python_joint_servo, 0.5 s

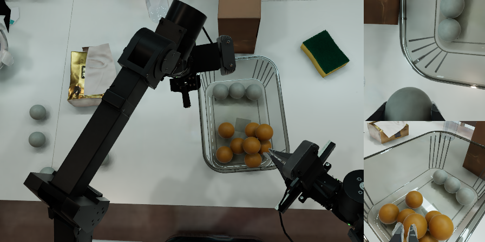R joints 22 60 20 15 -25 -13, 268 -113 135, 60 71 -37, 77 -64 2, 6. L joints -30 125 131 -73 -3 56, 449 62 170, 33 -14 -93, -94 -12 -31, 33. Camera 150 9 845, 25 9 -96, 3 -100 -8
right.servo_j([0.379, 1.042, 0.345, 0.255, -0.437, -0.230])
right.gripper.move(0.006)
left.servo_j([-0.516, 2.189, 2.294, -1.269, -0.059, 0.977])
left.gripper.move(0.033)

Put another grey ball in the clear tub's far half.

right.servo_j([0.381, 1.049, 0.327, 0.206, -0.414, -0.227])
left.servo_j([-0.725, 2.162, 1.966, -0.916, -0.173, 0.806])
left.gripper.move(0.022)
